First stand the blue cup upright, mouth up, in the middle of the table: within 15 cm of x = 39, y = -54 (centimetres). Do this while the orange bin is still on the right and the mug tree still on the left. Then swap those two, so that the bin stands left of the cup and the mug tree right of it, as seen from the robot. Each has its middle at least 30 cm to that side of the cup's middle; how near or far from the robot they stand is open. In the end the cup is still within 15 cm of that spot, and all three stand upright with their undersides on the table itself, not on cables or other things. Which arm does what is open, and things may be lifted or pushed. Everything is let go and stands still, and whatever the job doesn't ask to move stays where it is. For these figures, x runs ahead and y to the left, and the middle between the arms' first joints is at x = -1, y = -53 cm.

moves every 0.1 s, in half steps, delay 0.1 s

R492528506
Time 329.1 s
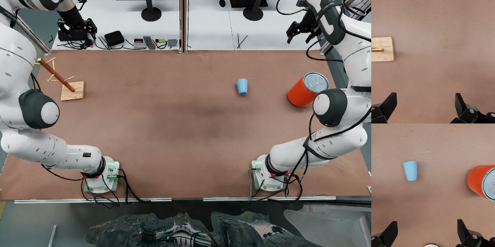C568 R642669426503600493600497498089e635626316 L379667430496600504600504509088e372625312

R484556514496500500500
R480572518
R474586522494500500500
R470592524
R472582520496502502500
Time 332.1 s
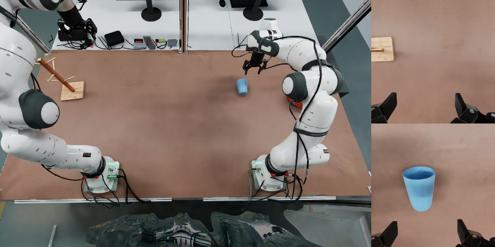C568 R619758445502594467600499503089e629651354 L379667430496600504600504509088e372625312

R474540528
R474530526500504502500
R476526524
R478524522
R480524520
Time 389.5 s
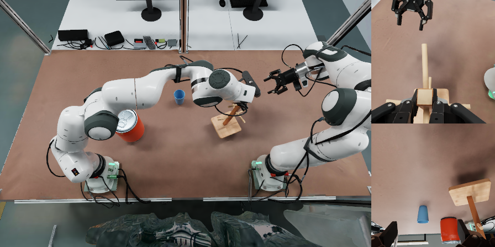C568 R625733405426567493507497400089e641625311 L579699358553582521536501407023e426652322

R514496538506498496500 L548538498500508496490
R514494538506498498500 L532526504500506496490
R512496534504498498500 L522524506502504496490
R510498528 L516516506502504494490
R506500518 L512512506502504492490
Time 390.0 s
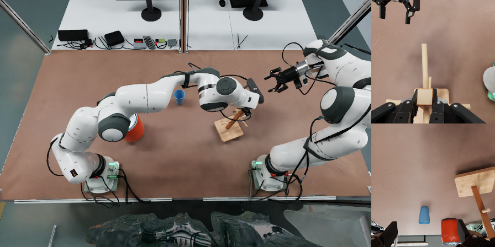C568 R626732408427568493508499400089e641626314 L584710357552583520534501406023e432660323

R502500508 L510502504502504492490
L506502504500504492490
R496496498 L502502502500502494490
R496494496 L500502500500502494490
R496494496 L500502500502502494490
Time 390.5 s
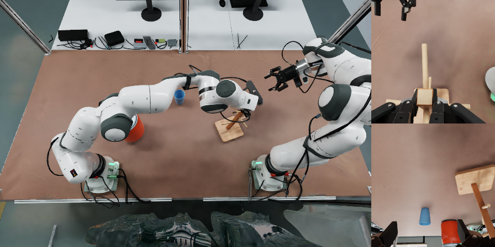C568 R627733410427568493509499400089e641626316 L585714358553583520534501406023e433661323

R496494498 L500498500502502494490
R496494498 L500498500500502494490
R496494498 L498502500
R496494498 L498506500
R496494498 L498506500
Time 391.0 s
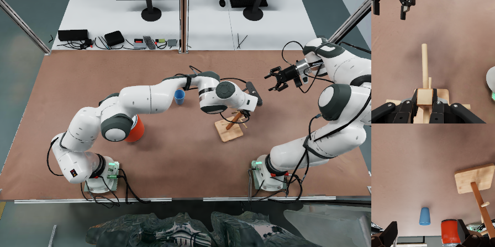C568 R627733410427568493509499400089e641626316 L585715358553582520533501406023e433661323

R496494498 L498506500
R496496496 L496506498
R498500496 L496506498
R498502496 L496506498
R498504496 L496506498
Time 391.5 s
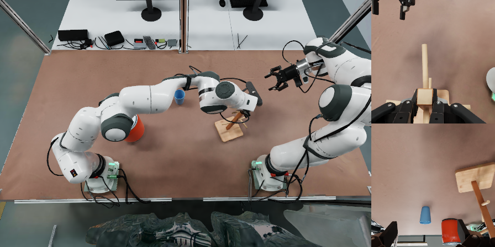C568 R627732410427568493508499400089e641626315 L586715358554582520533501406023e433661323

L494506498
L492506496
L490506494
L490506492
L490506490
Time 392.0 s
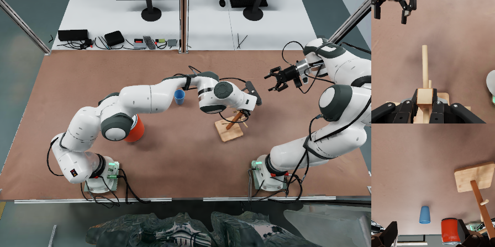C568 R626732409427568493508499400089e641626315 L586714359556580520533501406023e432661324

L490506490
L490512490
L490518490
L490520492
L490524492
L490524492
L490524492
L490524490498500504526
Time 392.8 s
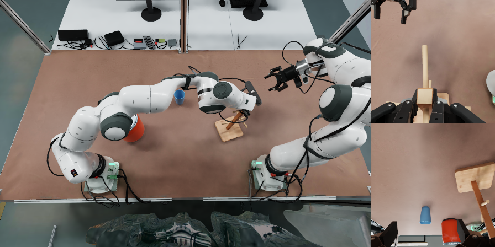C568 R627732409427568494508499400089e641626315 L586714359556580520533501405023e432661324

L490524490498500504526
L490524490498500504526
L492518494498498504517
L498498504
L502484510
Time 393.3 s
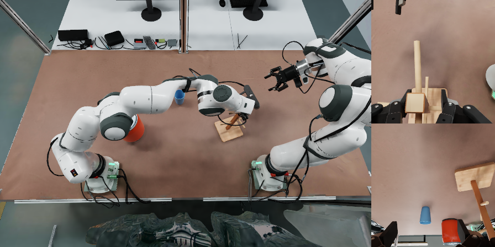C568 R627732409427568494508499400089e641626315 L585720356554582519532500405049e432661324

L502480510
L502482508
L502486502
L502492500
hold
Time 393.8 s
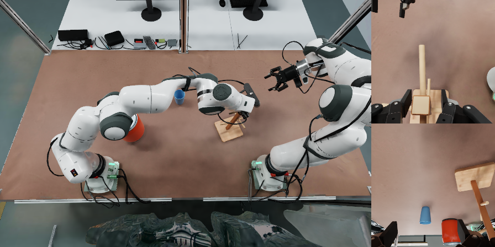C568 R626732409427568494508499400089e641626315 L585718358555581520533500406049e432661324

hold
L490490492500500502510
L482478490500500502510
L468458486500500500527
L454444484500500502518
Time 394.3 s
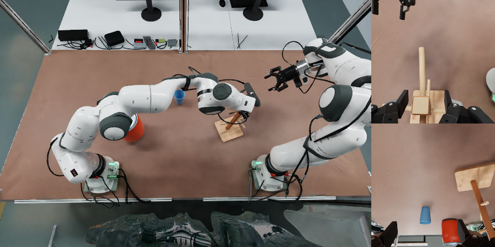C568 R626732409427568494508499400089e641626315 L585715357556581520533500406059e430658324

L436430480500500502529
L422422476498500504515
L412418472498500504512
L406418468496500506500
L424448474494500506500
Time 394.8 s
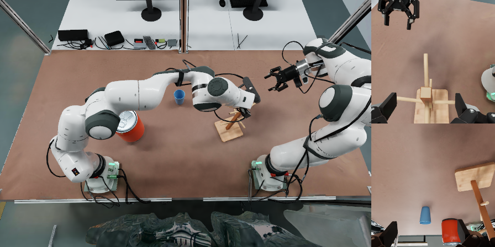C568 R626732409427568494508499400089e641626315 L577698355556580522533502406088e423649322

L444478480494502504500
L466504486494502504500
L482520488492502502500
L490520490492504502500
L492514492492502500500
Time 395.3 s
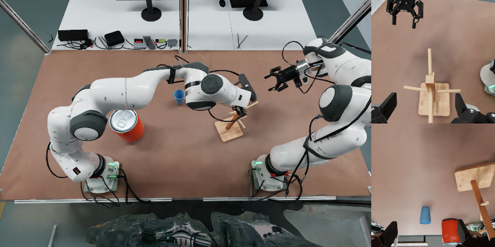C568 R626732409427568494508499400089e641626315 L571694353554581522534503406088e417643319

L494506494494504498500
L498500496
L498496498
L498494498
L498494496
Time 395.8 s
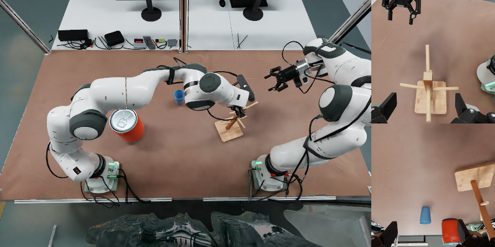C568 R626732409427568494508499400089e641626315 L570696353555581519533500406088e416642320

L498496496
hold
hold
hold
L502502504
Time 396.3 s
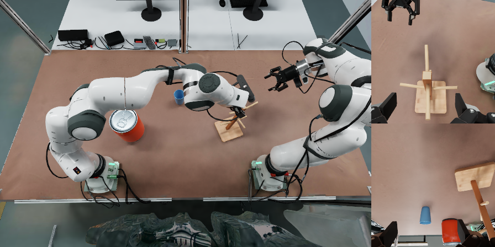C568 R626732409427568494508499400089e641626315 L570695352555581519533501405088e416642319

hold
hold
hold
hold
hold
hold
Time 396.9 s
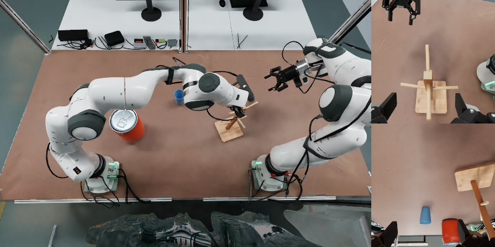C568 R626732409427568494508499400089e641626315 L570695352555581520533501405088e416642319

hold
hold
hold
hold
hold
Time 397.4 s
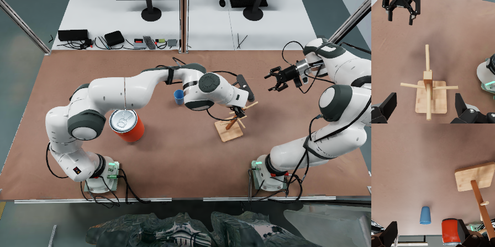C568 R626732409427568494508499400089e641626315 L570695352555581520533501405088e416642319

hold
hold
hold
hold
hold
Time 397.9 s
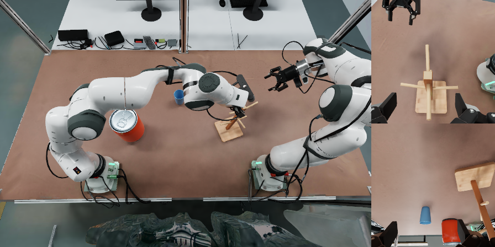C568 R626732409427568494508499400089e641626315 L570695352555581520533501405088e416642319

done
